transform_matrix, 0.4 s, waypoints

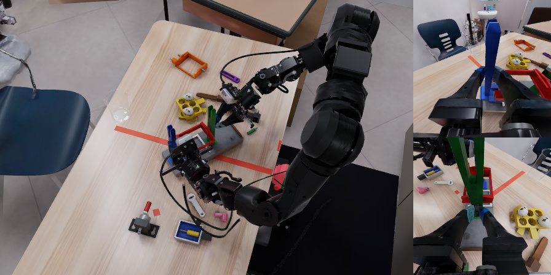R 285 -53 105, 57 67 -48, 76 -65 0, 10. L 379 68 134, 76 -63 -17, -64 -77 -2, 14. Camera 99 646 1151, 16 -52 -84, -95 -30 0
right matrix: 0.314 0.760 0.570 0.285 0.367 -0.650 0.665 -0.053 0.876 0.000 -0.482 0.105; gripper: 0.010
left matrix: 0.114 -0.638 0.762 0.379 -0.124 -0.770 -0.626 0.068 0.986 -0.023 -0.167 0.134; gripper: 0.014

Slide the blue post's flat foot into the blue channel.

right matrix: 0.306 0.757 0.577 0.286 0.368 -0.653 0.662 -0.053 0.878 0.010 -0.478 0.106; gripper: 0.000
left matrix: 0.115 -0.645 0.755 0.371 -0.131 -0.764 -0.632 0.057 0.985 -0.026 -0.172 0.134; gripper: 0.000
